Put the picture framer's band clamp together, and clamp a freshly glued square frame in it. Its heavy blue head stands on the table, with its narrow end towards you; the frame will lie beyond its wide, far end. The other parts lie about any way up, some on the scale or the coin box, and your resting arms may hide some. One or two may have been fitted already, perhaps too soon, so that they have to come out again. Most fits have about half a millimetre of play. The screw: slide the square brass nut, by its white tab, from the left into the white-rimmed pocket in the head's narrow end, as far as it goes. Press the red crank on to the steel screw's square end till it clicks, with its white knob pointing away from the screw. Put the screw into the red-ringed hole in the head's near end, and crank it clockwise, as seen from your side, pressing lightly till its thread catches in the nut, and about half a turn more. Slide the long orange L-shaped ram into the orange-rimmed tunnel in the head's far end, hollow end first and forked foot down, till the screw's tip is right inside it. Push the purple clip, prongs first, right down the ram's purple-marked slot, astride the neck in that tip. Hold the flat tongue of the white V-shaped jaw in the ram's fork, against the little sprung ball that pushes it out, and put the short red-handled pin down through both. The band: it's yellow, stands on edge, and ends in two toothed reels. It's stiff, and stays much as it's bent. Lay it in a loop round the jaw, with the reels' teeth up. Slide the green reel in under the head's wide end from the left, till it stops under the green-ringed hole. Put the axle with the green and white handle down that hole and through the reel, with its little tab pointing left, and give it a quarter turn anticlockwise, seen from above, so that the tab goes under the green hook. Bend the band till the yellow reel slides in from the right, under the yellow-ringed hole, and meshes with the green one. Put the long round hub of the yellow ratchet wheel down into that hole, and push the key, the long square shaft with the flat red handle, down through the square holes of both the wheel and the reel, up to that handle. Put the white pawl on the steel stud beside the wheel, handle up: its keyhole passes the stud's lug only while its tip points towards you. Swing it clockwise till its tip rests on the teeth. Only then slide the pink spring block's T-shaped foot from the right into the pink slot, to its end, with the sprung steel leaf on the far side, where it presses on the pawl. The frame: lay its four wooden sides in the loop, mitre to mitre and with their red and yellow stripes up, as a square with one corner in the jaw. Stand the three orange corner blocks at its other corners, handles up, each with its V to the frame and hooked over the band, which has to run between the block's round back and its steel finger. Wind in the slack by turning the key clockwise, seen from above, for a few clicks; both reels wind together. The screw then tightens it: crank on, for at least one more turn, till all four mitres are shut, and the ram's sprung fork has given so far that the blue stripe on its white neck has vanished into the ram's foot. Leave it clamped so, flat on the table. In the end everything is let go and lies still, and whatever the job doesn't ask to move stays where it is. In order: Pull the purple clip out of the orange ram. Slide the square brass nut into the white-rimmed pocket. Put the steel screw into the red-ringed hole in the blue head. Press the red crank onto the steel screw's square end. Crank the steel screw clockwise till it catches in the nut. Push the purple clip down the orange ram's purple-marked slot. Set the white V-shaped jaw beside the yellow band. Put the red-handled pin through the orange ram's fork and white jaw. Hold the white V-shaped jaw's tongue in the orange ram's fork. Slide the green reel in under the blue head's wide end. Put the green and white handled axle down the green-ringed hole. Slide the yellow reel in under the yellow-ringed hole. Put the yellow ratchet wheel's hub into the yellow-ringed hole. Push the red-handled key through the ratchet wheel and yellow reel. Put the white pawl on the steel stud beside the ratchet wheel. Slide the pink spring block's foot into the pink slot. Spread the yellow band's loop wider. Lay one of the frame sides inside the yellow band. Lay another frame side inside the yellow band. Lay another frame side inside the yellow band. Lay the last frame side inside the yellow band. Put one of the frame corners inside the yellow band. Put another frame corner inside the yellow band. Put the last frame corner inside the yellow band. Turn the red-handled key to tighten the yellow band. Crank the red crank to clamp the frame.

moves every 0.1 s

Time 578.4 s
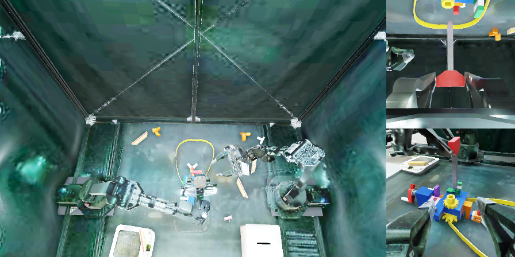C564 R531772332407509465464500593051 L510760325495538592400498495041

L500493499
L500494499
L500494499
L500494499
L500494500
L500494500
L500495500
L500496499
L500496500
L500496500
L500496500
L500496500
L500496500
L500496500
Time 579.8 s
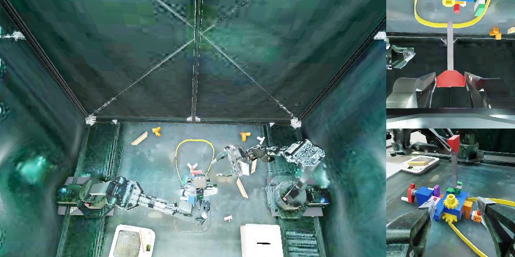C564 R531772332407509465464500593051 L510760324495537593400499495041

L500497500
hold
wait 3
L501504498
L502507497
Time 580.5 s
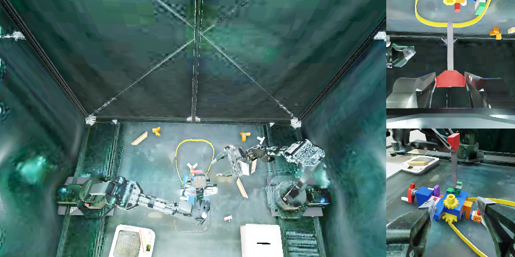C564 R531772332407509465465500593051 L510759324496538593400500495041

L503509496500500501490
L503512497
L502514497
L502516497499500503490
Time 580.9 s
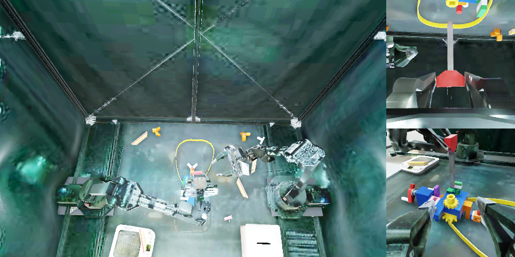C564 R531772332407509465465500593051 L511759323496538593400501495041

L502516497
L503516498
L502514498
L502512498
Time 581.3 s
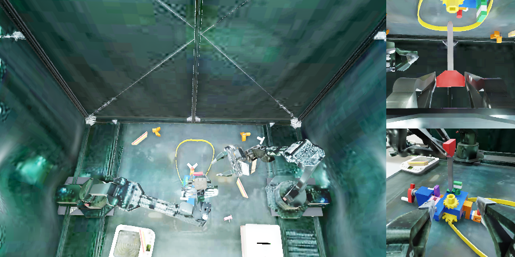C564 R531772332407509465465500593051 L511761323496539592400500495041

L501510499
L501510500
L501510500
L501510500
L500510500
L500510500
L500508500
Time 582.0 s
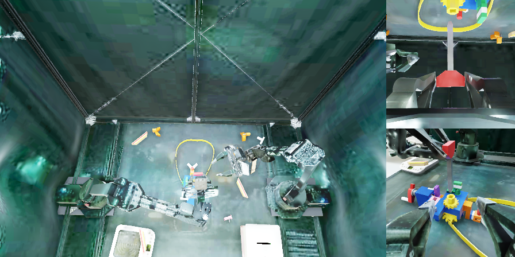C564 R531772332407509465465500593051 L512762323496539592400500496041

L500507500
L500507500
L500506500
L500503500
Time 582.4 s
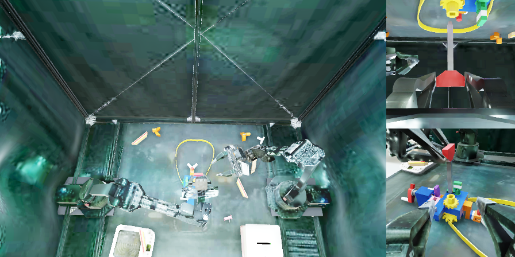C564 R531772332407509465465500593051 L512763323496539592400499496041

L500502500
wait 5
L499503501
L500505501
L500508501
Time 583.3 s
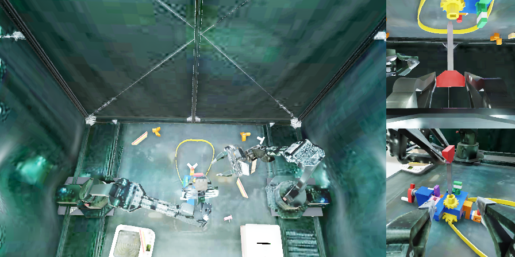C564 R531772332407509465465500593051 L512764322496539592400499495041

L499509501
L499509501
L499510501
L499510501
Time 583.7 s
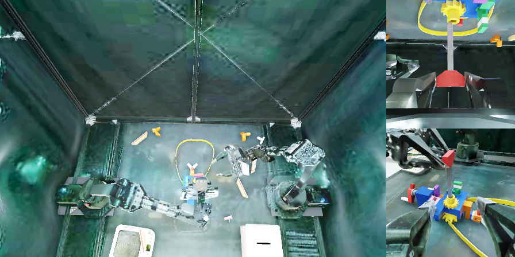C564 R531772332407509465465500593051 L512766322496538592400500495041

L499510501
L499510501
L499510501
L499510501
L499510501
L499510501
L499510501
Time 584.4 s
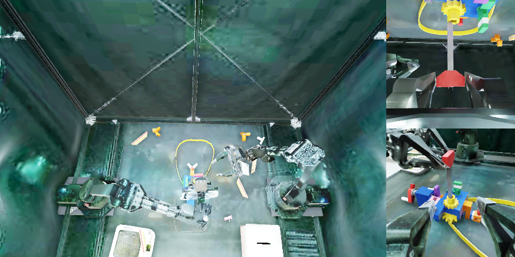C564 R531772332407509465465500593051 L512766322496538593400500495041

L499510501
L499509501
L499509500
L499509500
L499509500
L499509500
L499509500
L499509500
L499509500
L499509500
L499509500
L499509500
L499510500
L499509500
L499509500
L499509500
L499509500
L499509500
L499510499
L498510499
L498510499
L498510501
L499510501
L500511501
L500511499
L499512499
L499512499
L499512499
L499512499
L499512499
L499512499
L499512499
L499513499498501502490
L499513499498501502490
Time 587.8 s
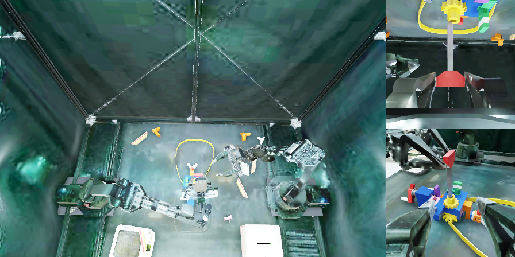C564 R531772332407509465465500593051 L512766323496536593400501496041

L499512500
L499513499497500502490
L499512499497500501490
L499512499497500502490
L499513499497500502490
L499513499497500502490
L499512499497500502490
L499512499497500502490
L499508499
L499504499498500501490
L499500499
L499496500499500501490
L499492500
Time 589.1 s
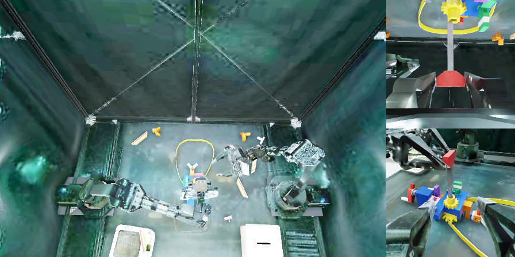C564 R531772332407509465465500593051 L512766323497536593400500496041

L500488500500500499490
L500489500
L500490501
L500490501
L500490501
L500490501
L500490501
L500490501
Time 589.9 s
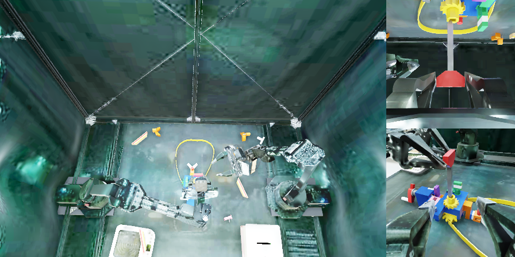C564 R531772332407509465465500593051 L512765323496537593400499496041

L500490501
L500492501
L500494501
L500495501
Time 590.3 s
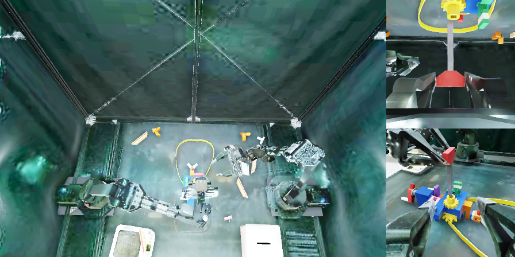C564 R531772332407509465465500593051 L512764323497537593400500496041

L500496500
L500496500
L500496500
L500496500
L500496500
L500497501
L500497501
L499497501
L499497500
L500497500
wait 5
L499501500501500501490
L498503500
L498503501
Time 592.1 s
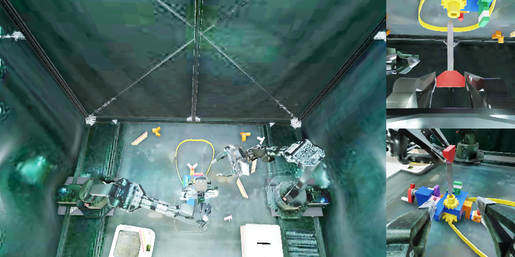C564 R531772332407509465465500593051 L512764323497536593400500496041

L498504501
L498503501
L498503501
L498503500
L498503500
L498503500
L498503500
L498503500
L499502500
hold
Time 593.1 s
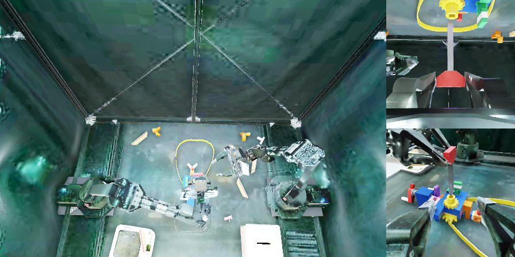C564 R531772332407509465465500593051 L512764323496536593400500496041

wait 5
L501503500
L501506499501499500490
L501509499
L501511500
L501514500
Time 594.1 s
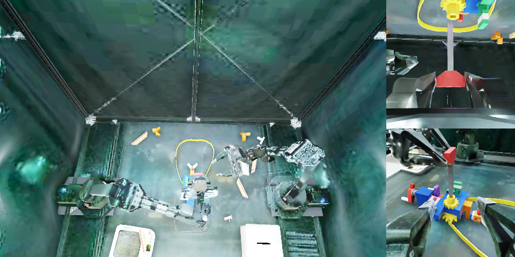C564 R531772332407509465465500593051 L511765323496536593400502495041

L501515500
L501514500
L501512500
L500511500
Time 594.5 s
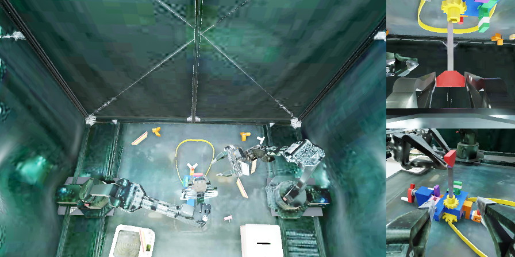C564 R531772332407509465465500593051 L512766323496535593400502495041

L500510499
L500511500500500503490
L501510500500500503490
L500510500
L501510500
L501510500
L501510500
L501510500
L501510500
L501510500
L501510500
L500509500
L500509499
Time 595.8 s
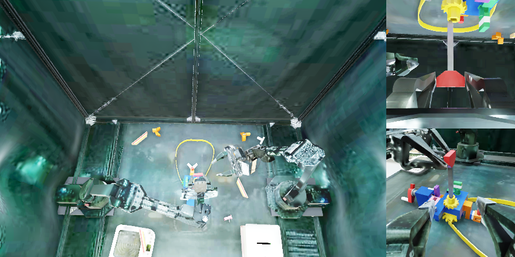C564 R531772332407509465465500593051 L512766323496534594400502495041

L500509499
L500509499
L500509499
L500509499
L500508499
L500508499
L500509499
L500509499
L500508499
L499508499
L500508500
L500509500
L500509499
L500509498
L499509499
L499510499
L499511499
L499511500
L500511500
L501511499
L500512499
L499512499
L499513499
L499513499
L499513499
L499513499
L499513499
L499513499
L499513499
L499513499
L499513499
L499512499
L499513499
L499513499
L499513499
L499508499
L500504499
L499500499499500501490
L499496500
L500492500500500500490
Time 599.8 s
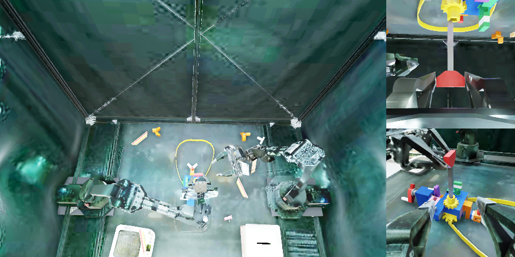C564 R531772332407509465465500593051 L512766323496534594400501495041

L500488500
L500489500
L500490500
L500491500
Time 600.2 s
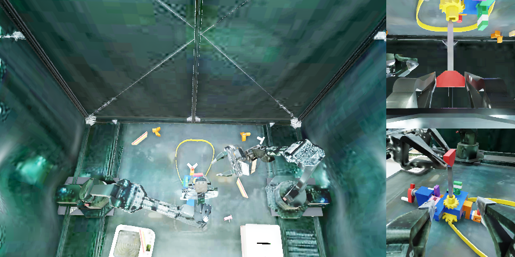C564 R531772332407509465465500593051 L512765323495534594400499495041

L500491500
L500491500
L500491501
L500491501
L500491501
L501491500
L500492500
L500494501
L500494501
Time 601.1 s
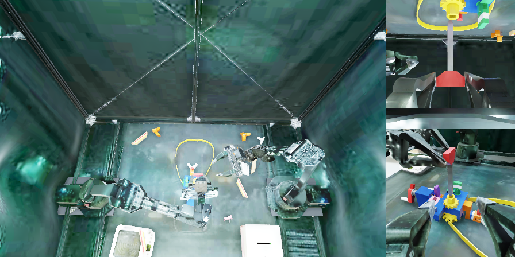C564 R531772332407509465465500593051 L512765323495534594400500495041

L500495501
L500495501
L500495500
L500495500
L500496501
hold
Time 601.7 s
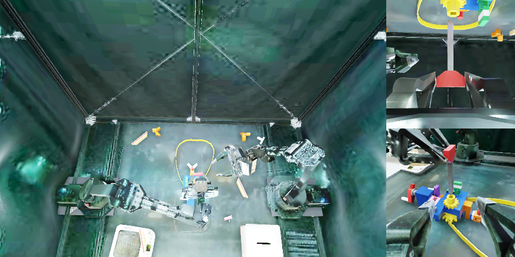C564 R531772332407509465465500593051 L512763323496534594400501495041

hold
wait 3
R495502506504503498500
R489503512509507496500
R484502517513510494500
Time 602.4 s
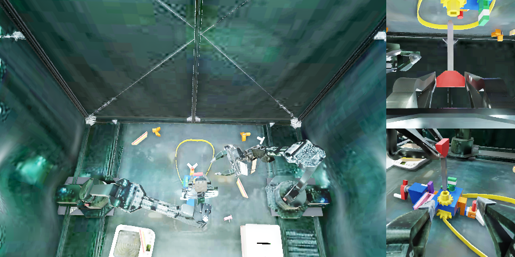C564 R530774334406513469468498595051 L512763323496534594400501495041

R481499520516511494500
R481495523516512494500
R482493525516513493500
R484489526515514493500
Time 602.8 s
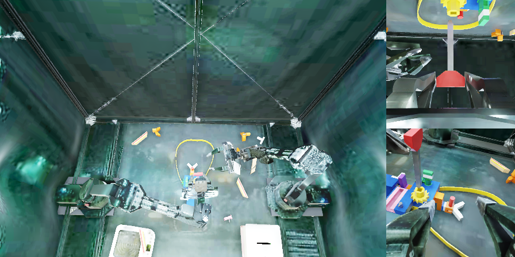C564 R525775341405527486481483597051 L512763323496534594400501495041

R486487526515514493500
R489482526513515493500
R491480525512516493500
R494477523511517493500
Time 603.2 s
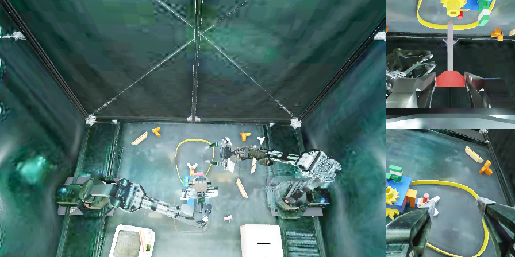C564 R522771351409539512499468595051 L512763323496534594400501495041

R496475521510517493500
R501473518508517492500
R505473515506517492500
R509472509504516492500
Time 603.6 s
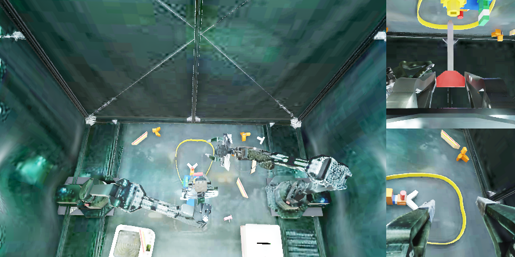C564 R523766356417547531512460591051 L512763323496534594400501495041

R511473504501516492500
R515474498499515492500
R517475494497514492500
R520477487495512491500 L505497502497499498490
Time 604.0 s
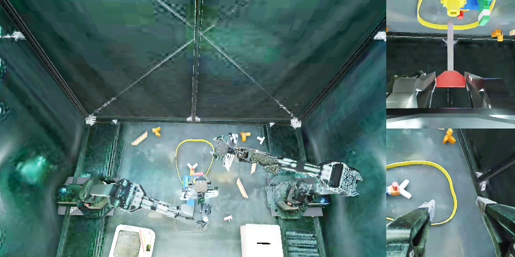C564 R531759356433558546524459588051 L512763323496534594400501495041

R522479483494511490500 L509493506494497497490
R524480477492509490500 L511492509491496496490
R526482473491507490500 L511497512490495496490
R517485480494504494500 L508502510493496498490
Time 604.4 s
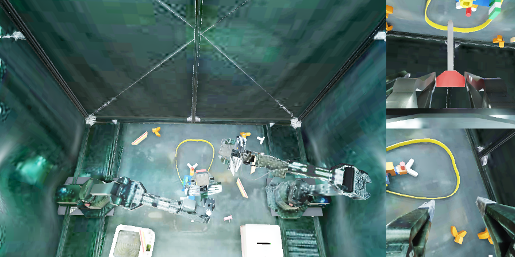C564 R540755349447571546529464589051 L515758325495543590401507491041

R516486479494502494500 L507507508493497499490
R519488477493502492500 L507509506493497499490
R519487476493502493500 L508510507493497499490
R515488478493500494500 L507511508494497499490
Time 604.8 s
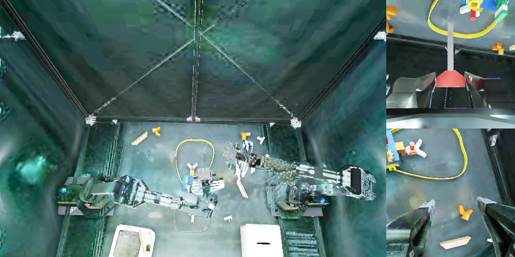C564 R548753341456580541528469591051 L517758327494551586401510487041

R512489482495499495500 L506510506494498499490
R509490485496499496500 L505511505495498500490
R507491487497499498500 L505511504496499500490
R505491490498499499500 L504511504497499500490
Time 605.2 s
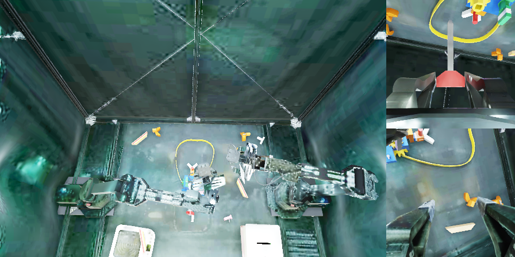C564 R552752336461585536527473593051 L518759328494555583402512485041

R503492492498499499500 L504510504
R502493493498499498500 L504510503498499500490
R501492493 L504510504498498500490
R502493493499499499500 L504510503
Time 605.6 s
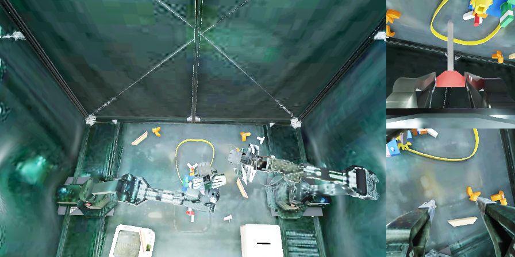C564 R554752334463587533526475593051 L519759328494557582402513484041

R501492494 L503510504498499501490
R499493497 L502510503
R497494498 L502509503
R496494499 L501508502
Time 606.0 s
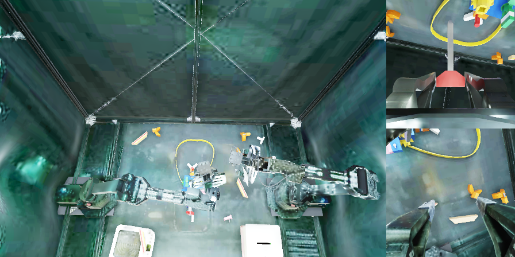C564 R556751332464587532525476594051 L519760329494558581402513483041

R496494499 L502508502
R496494500 L502508502
R496494500 L502508502
R496494500 L502508502
R496494500 L502508502
R496494500 L501507502
R496494500 L501505501
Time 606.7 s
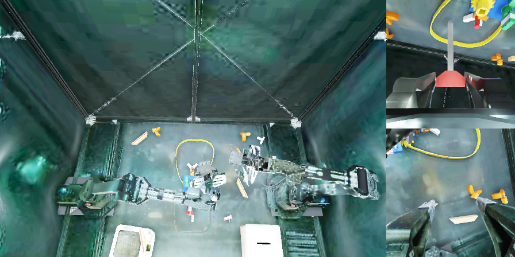C564 R555751332463587532525476594051 L519761329493558581402512483041

R497495500 L501502500
R498498499
hold
hold
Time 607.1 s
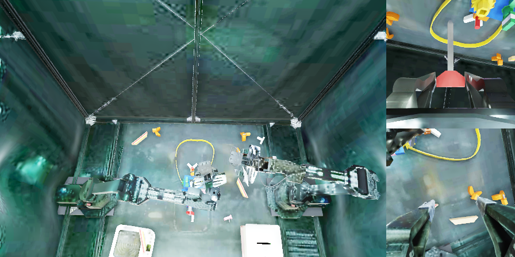C564 R555750332462587532525476594051 L520761329493558581402512483041

hold
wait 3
R510498490496499496500 L503503503496498498490
R521495479493498492500 L506506506492497495490
R528493471491496490500 L507508510490495494490
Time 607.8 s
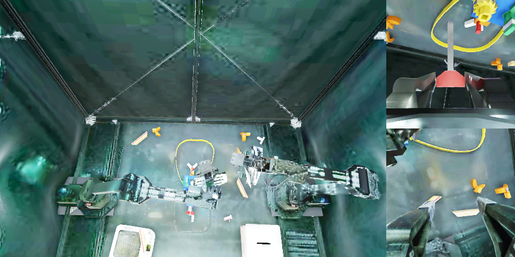C564 R559749328467590528523479595051 L521763330493563577403513481041

R530492469490495490500 L508509511489494493490
R531492470490494490500 L509511510488494492490
R531492471491494490500 L509511508488494491490
R532492472491493490500 L509513507488494492490
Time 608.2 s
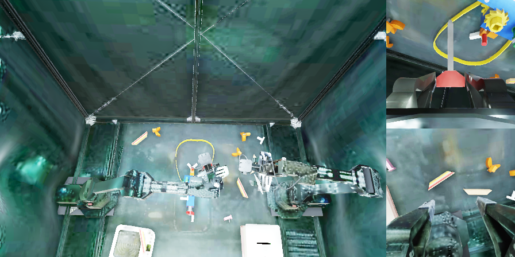C564 R568746319476596517517487598051 L523766333494572569406518473041

R533491472491492490500 L509513507488493492490
R532491474491492490500 L509513506488493492490
R532491476492491491500 L511515507486492491490
R533491477492491491500 L512517508484491490490
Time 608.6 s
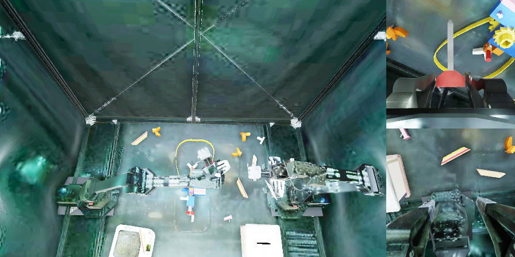C564 R581743309487599504506497600051 L527772336497584555411522460041

R522494485495494493500 L513518508483490489490
R510498493497496496500 L513519509483489488490
R502500497 L513518507484488488490
R501501498 L512517506483488489490
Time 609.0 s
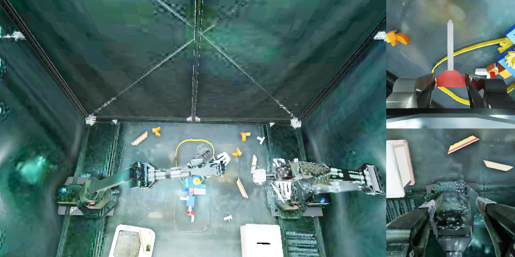C564 R585741306490600501502499600051 L531778338502592540420525446041

L512517505483488490490
L513516505483487490490
L513515505483486490490
L513514505483486490490
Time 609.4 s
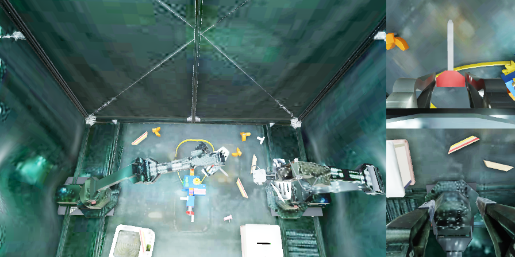C564 R585741306490600501502500600051 L535785340508597522432521430041

L512513505484486490490
L512513505484486491490
L511514506483486491490
L511516506483486492490
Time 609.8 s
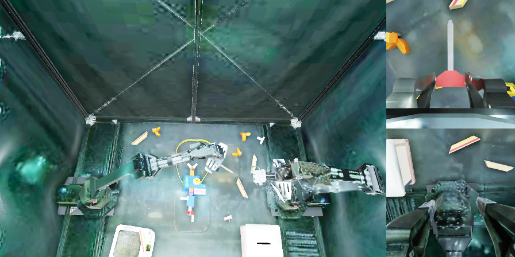C564 R585741306490600500501500600051 L540790343519598504449513415041

L510516507485486492490
L508518506487488494490
L507515504489490495490
L504510502492494497490
